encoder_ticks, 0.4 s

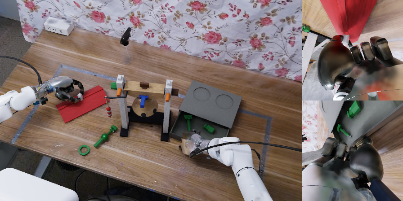R joints 0 -67 -79 -92 -101 31 -29, 553 -240 25, 48 -13 -87, -7 -99 11, 38, tips 0 -148 240, 0 -198 242, 9 -149 145, 31 -152 138, 49 -153 126. L joints 35 55 35 -61 9 -32 -7, 602 305 62, 8 -64 -77, 99 12 0, 18, tips -30 157 223, -30 186 222, -17 159 128, 3 162 122, 21 171 111. Camera -113 -283 1311, 53 19 -83, 33 -94 0
2043,1283,1150,1002,894,2398,1721,38,0,-148,240,0,-198,242,9,-149,145,31,-152,138,49,-153,126,2446,2669,2444,1351,2153,1683,1971,18,-30,157,223,-30,186,222,-17,159,128,3,162,122,21,171,111

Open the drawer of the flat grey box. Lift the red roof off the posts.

2046,1278,1146,1023,865,2388,1671,31,0,-148,240,0,-198,242,9,-149,145,31,-152,138,49,-153,126,2446,2668,2445,1351,2154,1683,1971,9,-30,157,223,-30,186,222,-17,159,128,3,162,122,21,171,111
